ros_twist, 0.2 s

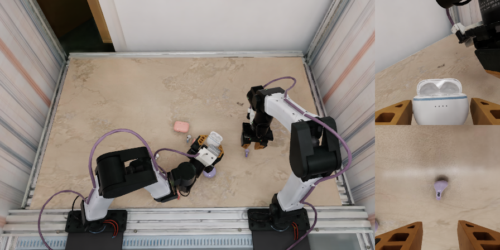R 249 -235 64, -21 10 -97, -10 -99 -8, 29. L 238 -88 117, 83 -56 -4, -55 -79 -27, 49. Camera -167 -7 962, 49 0 -87, -1 -100 -1

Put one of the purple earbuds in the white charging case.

right_twist: {linear: {x: 0.018, y: -0.003, z: -0.088}, angular: {x: -0.03, y: 0.17, z: -0.12}}
right_gripper: {position: 0.028}
left_twist: {linear: {x: 0.000, y: 0.000, z: 0.000}, angular: {x: 0.00, y: 0.00, z: 0.00}}
left_gripper: {position: 0.006}
